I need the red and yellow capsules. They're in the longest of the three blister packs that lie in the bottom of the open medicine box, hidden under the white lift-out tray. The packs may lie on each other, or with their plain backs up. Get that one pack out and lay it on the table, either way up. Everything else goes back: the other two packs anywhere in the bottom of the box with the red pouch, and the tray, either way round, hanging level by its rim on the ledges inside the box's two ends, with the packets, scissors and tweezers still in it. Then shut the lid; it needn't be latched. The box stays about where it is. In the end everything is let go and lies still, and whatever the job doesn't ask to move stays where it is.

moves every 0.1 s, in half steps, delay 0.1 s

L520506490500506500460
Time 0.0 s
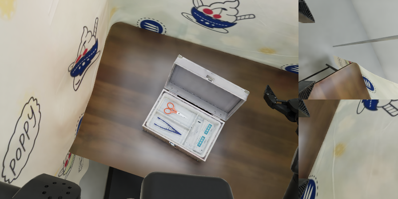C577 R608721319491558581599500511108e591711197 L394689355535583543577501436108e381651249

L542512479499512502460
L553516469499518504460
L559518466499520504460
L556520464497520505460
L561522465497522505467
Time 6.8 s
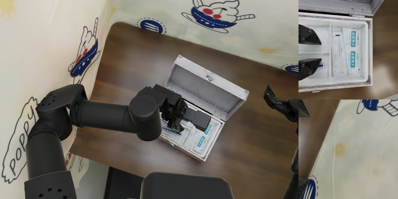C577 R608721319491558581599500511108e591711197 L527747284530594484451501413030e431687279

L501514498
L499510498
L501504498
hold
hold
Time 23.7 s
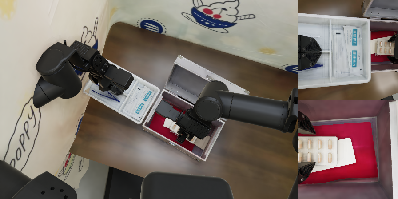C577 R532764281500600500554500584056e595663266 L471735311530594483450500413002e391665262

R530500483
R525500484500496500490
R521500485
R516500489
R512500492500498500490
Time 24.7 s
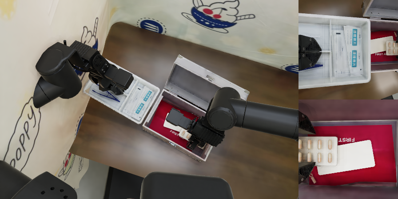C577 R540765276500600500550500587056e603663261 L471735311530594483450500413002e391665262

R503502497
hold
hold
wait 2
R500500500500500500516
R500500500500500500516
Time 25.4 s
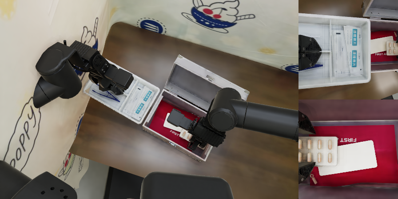C577 R541765275500600500550500587057e604663261 L471735311530594483450500413002e391665262

R500500500500500500513
R500500500500500500506
hold
hold
hold
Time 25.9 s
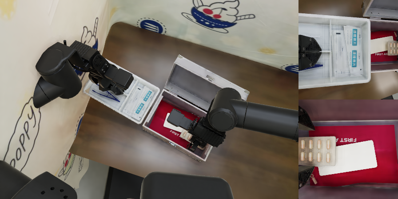C577 R541765275500600500550500587071e603663261 L471735311530594483450500413002e391665262

hold
R497482503500498500500
R492466507
R469472528502490499500
R447486547502484499500
R453492539502488499500
R455494539502488501500
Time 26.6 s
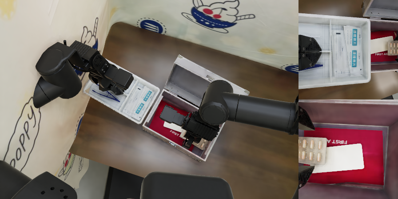C577 R535761279500600499543501590071e597660266 L471735311530594483450500413002e391665262

R450498542501486502500e443478532
R444496544502486501500e437474534
R467512535504490499500
R483528520
R490532507499498498500
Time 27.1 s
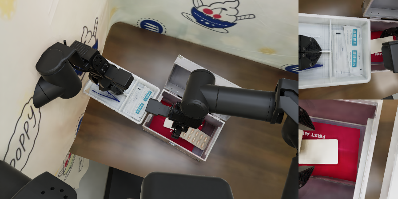C577 R524762288499600500534500594071e586658272 L471735311530594483450500413002e391665262

R489524503
R492520502
R498518501
R499518498
R498516499e494498502
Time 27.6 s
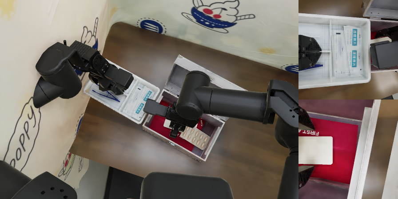C577 R523768289500600500533500594071e582661272 L471735311530594483450500413002e391665262

R498516499e494498502
R501514502
R499508504
R498504501
hold
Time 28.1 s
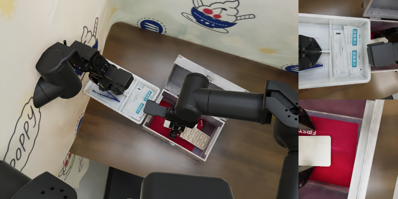C577 R523771289500600500533500594071e581661272 L471735311530594483450500413002e391665262

hold
hold
R498500501500498500477
R500500500500498500477
R500500500500500500481
R501502498500500500491
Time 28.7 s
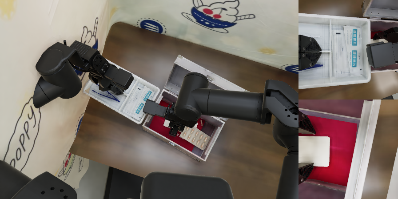C577 R523771289500600500533500594057e581661272 L471735311530594483450500413002e391665262

R501502498500500500492
R501502496500500500492
R501502496
R501502498
R501502498
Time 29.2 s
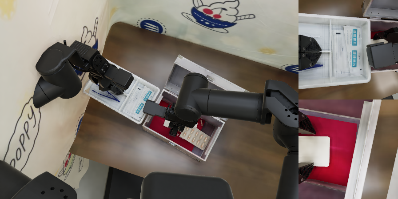C577 R523771289500600501533499595057e583661272 L471735311530594483450500413002e391665262

R499496498500500508490
R498490499505500517490
R496478499508502527490
R494470500510502534490
R494470502510500534490
R496472499509500529490
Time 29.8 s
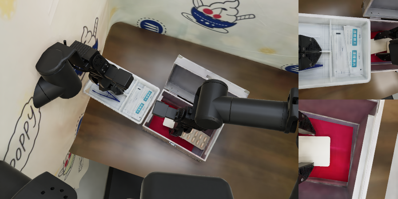C577 R521767290479598507533500595056e596660266 L471735311530594483450500413002e391665262

R476480505506500521490
R457484511504502513490e502520491
R463474509501500502490e483512507
R479464506498500494490
R505440503495500483490
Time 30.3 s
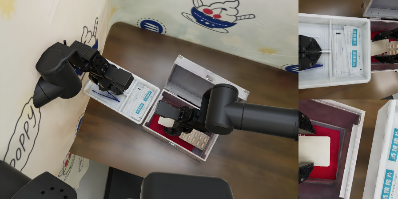C577 R515762290468594510533501594056e601661263 L471735311530594483450500413002e391665262

R527420500493500471490
R531406505494498466490
R533406505492498467490
R525426507494500475490
R519444509498500480490
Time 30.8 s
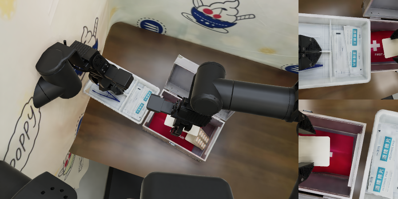C577 R522743288493600501533502594056e591648271 L471735311530594483450500413002e391665262

R514472504498498488490e476452509
R505490509e490472503
R504498507
hold
hold
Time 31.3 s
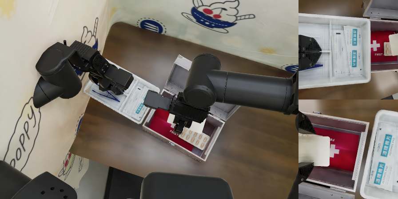C577 R524738288500600499533501595056e587640273 L471735311530594483450500413002e392665263

hold
R520498490 L516498491
R542498479 L533498484
R562500469 L551498474
R565500466e564478468 L556498471
R567500465e562474465 L558496470
R570496469 L558496470
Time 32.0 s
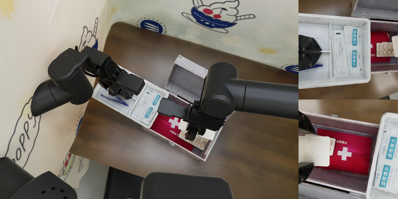C577 R535738282500600499532501595056e598639268 L480734307529594484451500413002e395668265

R569498467 L558496470
R568500463 L560496470
R541500477 L536498481
R541500475e536484466 L535498479
R553500469e547482455 L545498476
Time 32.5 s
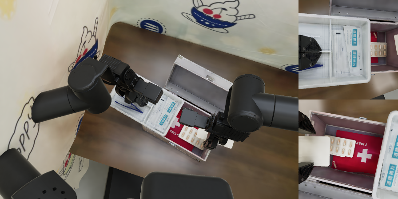C577 R550738275500600500532500595056e611637258 L492734301530594484451500413002e402673270

R569498465 L561496467
R542500479 L538496480
R541500477 L538496480
R554500471e544490439 L547498475
R568498461e552490422 L561496465
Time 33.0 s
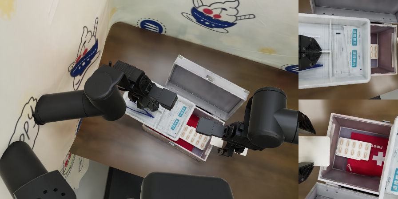C577 R562738269500600500532500595056e621636247 L503733296530594484451500413002e409676275

R541498477 L535496479
R541502477 L536496481
R555506473 L546498478
R567508459 L559496468
R557524462 L555498469
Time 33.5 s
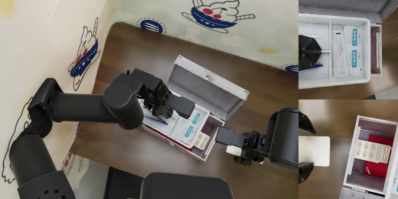C577 R576739262500600500532500595056e631636231 L515732290530594484451500413002e420679280

R548542467 L552498472
R542550466 L547500475
R529560472 L533512486
R515570479 L520526490
R510578484 L512534492
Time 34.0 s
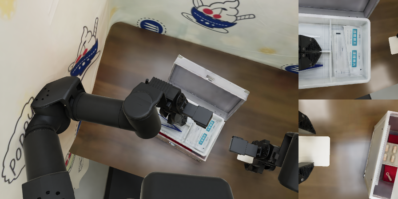C577 R586750257500600501532499595056e635642216 L526734285530594484451500413002e431682283

R506574486 L510542491
R503562489 L505544496
R502550491 L501540496
R502542491 L499530498
R502534493 L499526498
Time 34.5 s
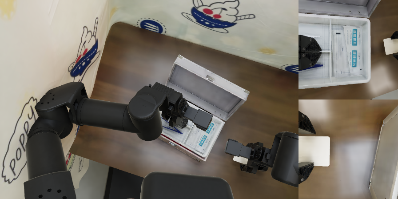C577 R587765256500600500532500595056e634646221 L527743284530594483451500413002e431686280

R501520496 L498516501
R501516496 L498514499
R499516498 L500512500
R501516498 L500514500
R499516498 L500512500
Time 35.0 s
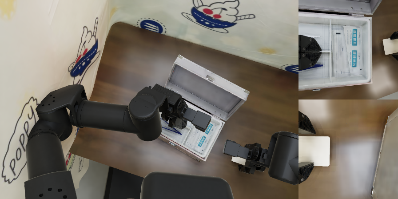C577 R587770256500600500532500595056e633648224 L527747284530594483451500413002e431688279

R499516498 L500512500
R499514496 L500512500
R499512498 L500510500
R500508500 L499506498
hold
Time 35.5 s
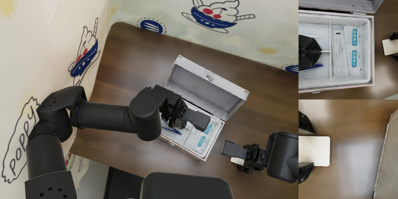C577 R587773255500600500532500595056e633649226 L527749284530594483451500413002e431688278

hold
hold
R500500500500502500521 L500502500500500500540
R500500500500502500521 L500500500500500500540
R500500500502500499518 L500500500500500500540
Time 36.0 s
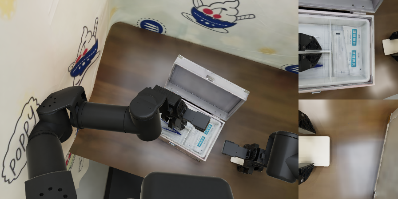C577 R587774255500600500533500594064e632650226 L527749284530594483451500413017e431689278

R502500499502500499508 L500500500500500500540
L500500500500500500535
L500500500500500500524
L500500500500500500511
hold
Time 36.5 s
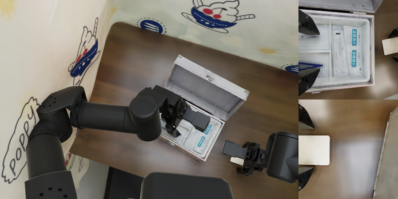C577 R587774256500600501533499594076e633650225 L527749284530594483451500413072e431688278

hold
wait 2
R499490498 L499474502
R500478500 L499450504
R501468504 L494434523502500493500
R506466505 L490434536503500489500
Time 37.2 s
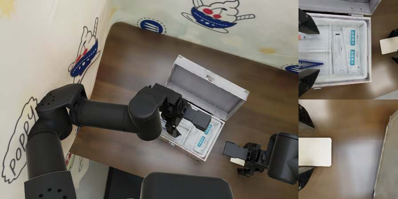C577 R587771255500600500533500594076e633649224 L527743284530594483450500413073e430686279

R506466505 L486436544502500487500
R504476505 L492456530502500491500
R510474505 L489458533502498491500
R520468502 L488450535501500489500
R522462504 L483440549502500487500
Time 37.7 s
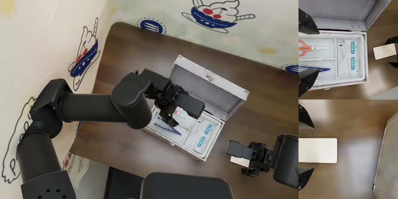C577 R589764255500600500533500595076e635646218 L524730292539591484450506413073e424682280

R514474506 L489460533502500491500
R516474506 L488460535502498491500
R521470502 L488452535501502489500
R524464503 L481442549504500486500
R514476504 L488460535502498491500
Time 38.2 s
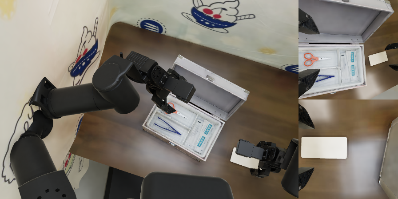C577 R595756255501600500532500595076e637644207 L521718301547587485450512414073e418679279

R511480503 L487462533502498491500
R513480502 L488458531502502491500
R511482501 L486458536502500491500
R509486502 L490466528502500493500
R507488502 L490472524500498494500
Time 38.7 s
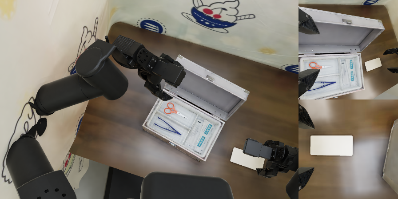C577 R598752255501600500533500594076e636647198 L518708309554583486451518415073e414677278

R503494503 L495484512
R501494504 L495486512
R502494501 L497486509501500498500
R502494501 L497484511
R502496499 L497488509501500498500
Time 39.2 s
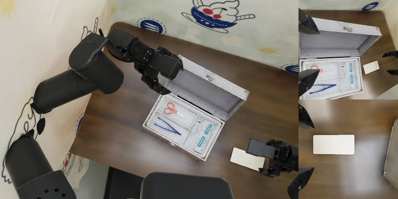C577 R599750255501600500533500594076e636648194 L517704312556581487452519414073e413676278

R502494501 L497488509
R501494502 L495488510499500498500
R501496502 L495488510499500496500
R501496502 L496492507
L497496503
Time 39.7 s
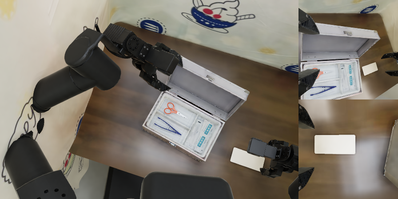C577 R600749255501600500533500594076e636648193 L516701314558580487452521415073e413675278

hold
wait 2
L507500523
L514500548
L523504564
L525508568
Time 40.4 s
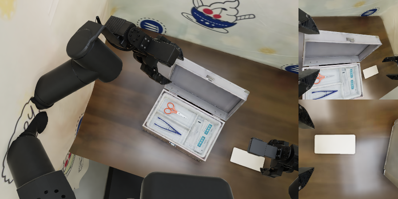C577 R600749256500600500533500594076e636649192 L518701321559580487452521414073e416675280

L518508547
L515532521
L514558506
L513574494
L511570488500502500500
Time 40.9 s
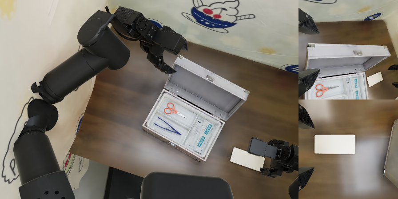C577 R600749256500600500533500594076e636649192 L522708329559580487453521414073e421676282

L504538478508504498500
L495510468513504496500
L482486455523508493500
L473476445529510491500
L470480434533512490500
